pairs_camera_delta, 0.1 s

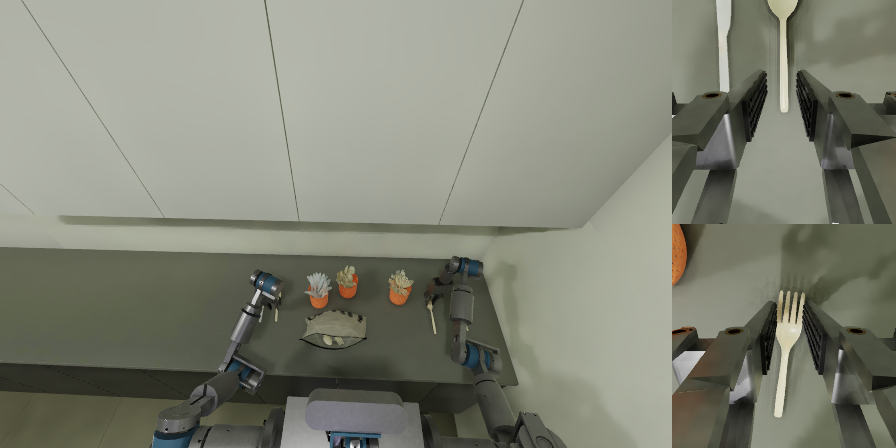R 442 367 1344, 0 62 79, 99 -10 7, 21. L -282 378 1299, -1 53 85, 100 -3 4, 25. Camera 1283, -1 -67 -74

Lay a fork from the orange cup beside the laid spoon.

R: position x=-1 y=+6 z=+12 rotation rx=+0.3 ry=+0.1 rz=+0.0 grip=-2 | L: grip=+2
